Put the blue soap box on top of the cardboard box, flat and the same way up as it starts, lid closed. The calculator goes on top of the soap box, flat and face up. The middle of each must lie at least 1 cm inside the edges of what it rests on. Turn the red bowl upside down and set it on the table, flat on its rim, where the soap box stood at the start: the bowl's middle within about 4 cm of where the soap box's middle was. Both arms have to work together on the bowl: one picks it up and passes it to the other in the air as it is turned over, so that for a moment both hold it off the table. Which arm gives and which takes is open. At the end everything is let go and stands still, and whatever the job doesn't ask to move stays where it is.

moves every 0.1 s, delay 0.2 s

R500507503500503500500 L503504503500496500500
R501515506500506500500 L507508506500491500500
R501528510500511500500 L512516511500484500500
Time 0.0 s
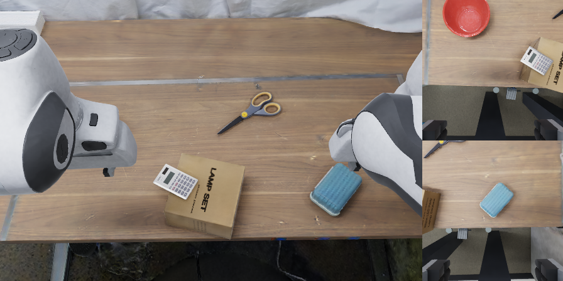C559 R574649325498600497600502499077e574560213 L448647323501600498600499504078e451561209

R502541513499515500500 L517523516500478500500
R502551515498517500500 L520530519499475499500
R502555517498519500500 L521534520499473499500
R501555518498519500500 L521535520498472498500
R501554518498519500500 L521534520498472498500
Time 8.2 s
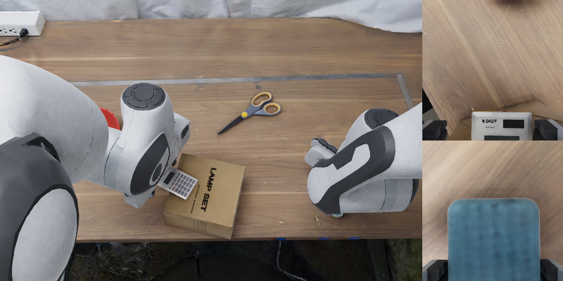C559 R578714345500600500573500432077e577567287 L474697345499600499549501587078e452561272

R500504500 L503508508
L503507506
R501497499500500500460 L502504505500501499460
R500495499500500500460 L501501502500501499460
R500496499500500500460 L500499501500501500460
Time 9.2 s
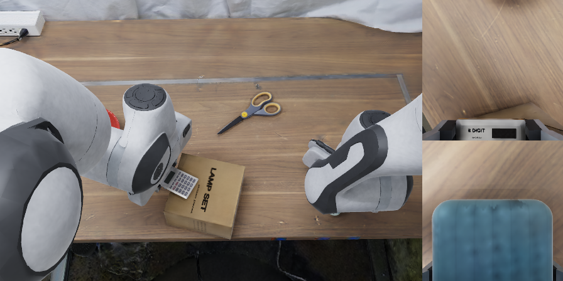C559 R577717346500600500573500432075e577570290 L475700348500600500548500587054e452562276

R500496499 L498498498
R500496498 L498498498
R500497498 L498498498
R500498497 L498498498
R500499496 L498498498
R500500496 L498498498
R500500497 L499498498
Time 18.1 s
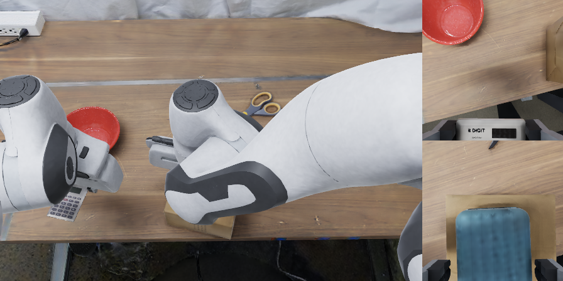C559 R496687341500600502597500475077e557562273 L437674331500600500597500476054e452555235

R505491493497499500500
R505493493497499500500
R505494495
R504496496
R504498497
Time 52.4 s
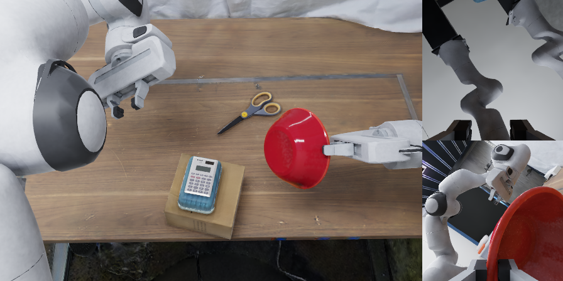C559 R553654338400501500500584554009e580559270 L465642351508505400584446504034e445592310

R522524512479523506492
R523527513479523505492
R524530513479523505492
R525534513479523505492
R525537512479523505492
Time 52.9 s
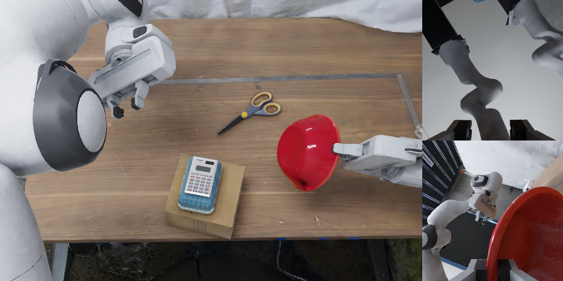C559 R560660342403497524505594532009e581561274 L465642351508505400584446504034e445592310

R524539511480520505492
R522538509483518504492
R520535508486515503492
R517531508488513503492
R513524506490510502492
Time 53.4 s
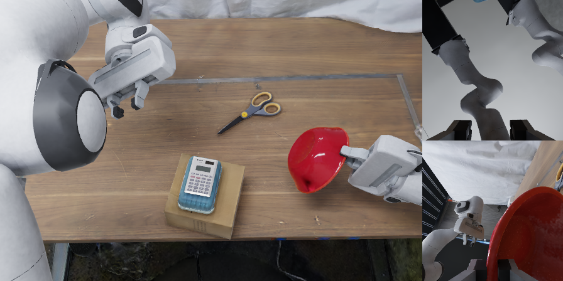C559 R567670345410499544505599512009e581564280 L465642351508505400584446504034e445592310

R511520506492509502492
R510517506493508502492
R510516506493508502492
R510517506493507502492
R510518505493507502492
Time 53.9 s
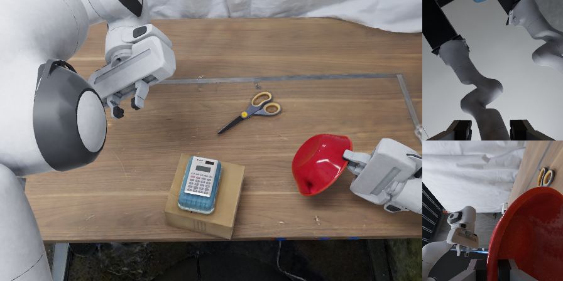C559 R569675346413501550504600506009e581566285 L465642351508505400584446504034e445592310

R510518506493507501492
R509516506494506501492
R507513505495506501492
R506511505496505501492
R506510505496504501492
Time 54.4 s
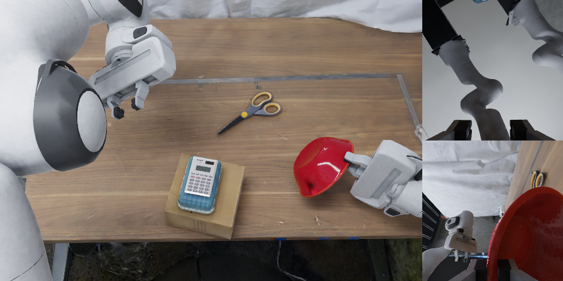C559 R571678347415502553503600501009e581567287 L465642351508505400584446504034e445592310

R506509505496504501492
R506509505497504500492
R505508504497503500492
R504507503
R502504502
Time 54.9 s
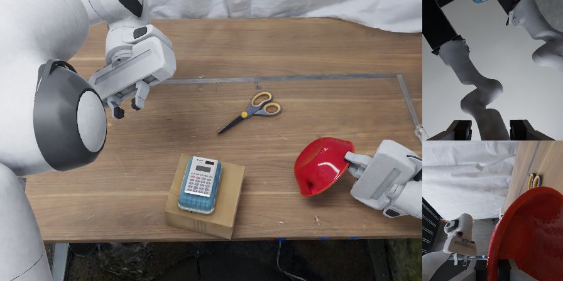C559 R572680348417503555503600499009e581568288 L465642351508505400584446504034e445592310

R501501501
hold
hold
hold
hold
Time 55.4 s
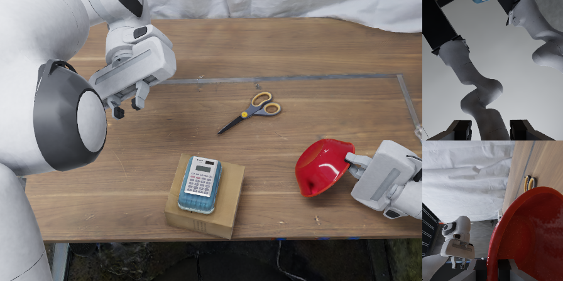C559 R573681348417503556503600498009e581569290 L465642351508505400584446504034e445592310

R500506499
R500514499
R506519495498500497492
R513523491496500493492
R519524487495500490505
R522523484494499487500
R520525482496497481514
R517525481499496477507
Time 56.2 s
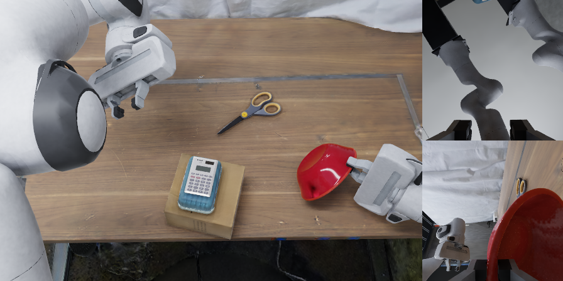C559 R575685347418508557505600494009e581570291 L465642351508505400584446504034e444592310

R508520483505493475516
R500510484509491476508
R496504485513489477514
R494499484515488478507
R494497482517488479513
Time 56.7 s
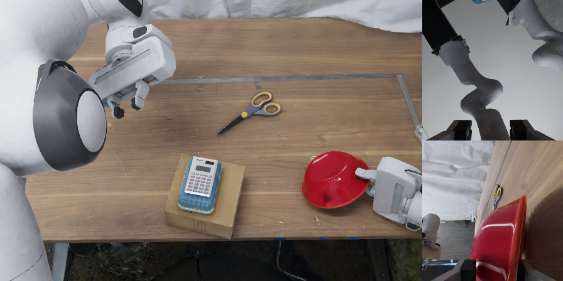C559 R582695344422529555531595495030e581570291 L465642351508505400584446504034e444592310

R494496481517488480508
R494496480517488480513
R494497480517487481507
R494498479518487482511
R494499479518486482506
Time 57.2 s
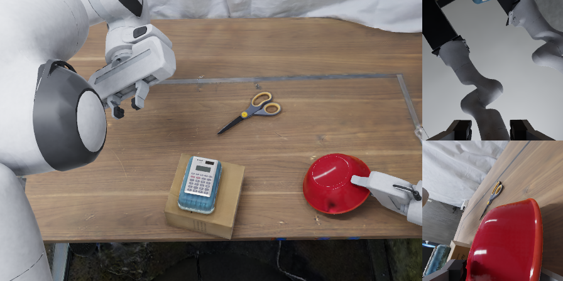C559 R582698341425540552555581518052e579568288 L465642351508505400584446504034e444592310

R494500479519486482511
R494501479519486483507
R494501480519485483511
R494501480518486483506
R495503481518485483508
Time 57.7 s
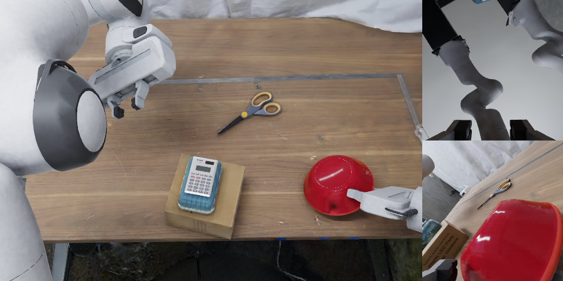C559 R582700337426544551566562543066e579568287 L465642351508505400584446504034e444592310

R495504482518485483500
R497505483519485484500
R498508484519485484500
R500510485519485484500
R501513485519485484500
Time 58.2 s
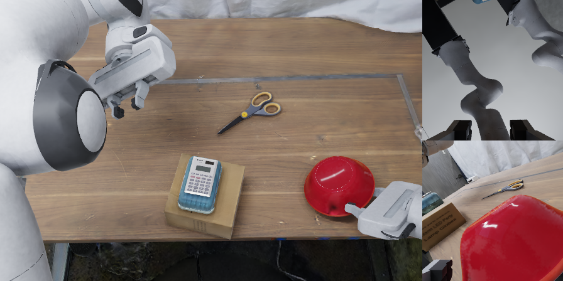C559 R582703334427547550568536564073e579568288 L465642351508505400584446504034e444592310

R503516485518485484500
R504518485518486484500
R505520487515488487505
R504521489512491491505
R503521492508494495500
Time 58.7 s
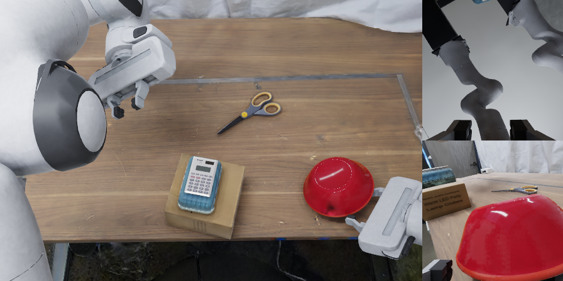C559 R583707331428550548560508580074e578570290 L465642351508505400584446504034e444592310

R503522494505496497500
R504520495503497498500
R504518495503497499500
R504516495503498499500
R505514495503498500500
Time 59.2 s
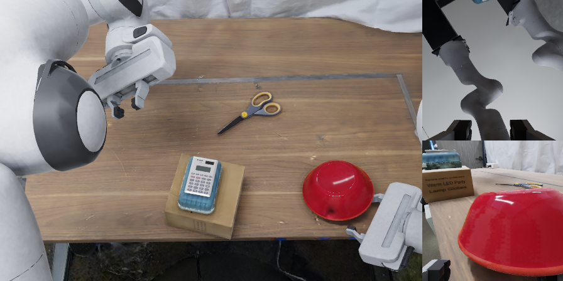C559 R585713329429551548557503582077e579574296 L465642351508505400584446504034e444592310

R503511496503498500500
R502507497503498500500
R506505494503498499500
R510503491504498499500
R514502488504498499500
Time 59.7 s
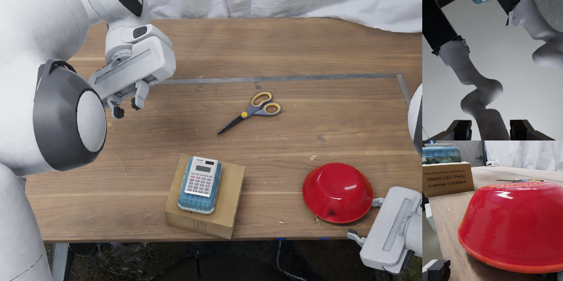C559 R586716328429551548557503582077e580577300 L465642351508505400584446504034e444592310

R517502485503498500500
R519500482503497500500
R519499481503496500500
R519489481503496500500
R518479481502495500500
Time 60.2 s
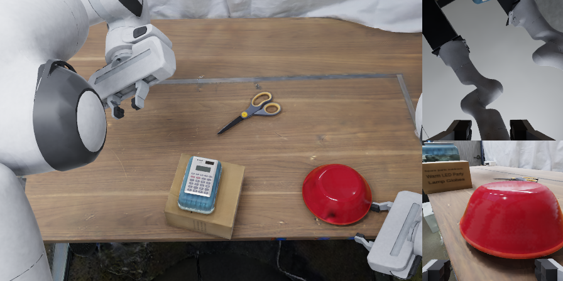C559 R591716326430551550559502581077e582578300 L465642351508505400584446504034e444592310

R513462484502495500500
R508445489503496501500
R500429494503498502500
R493420496503499501500
R487437496503500501500
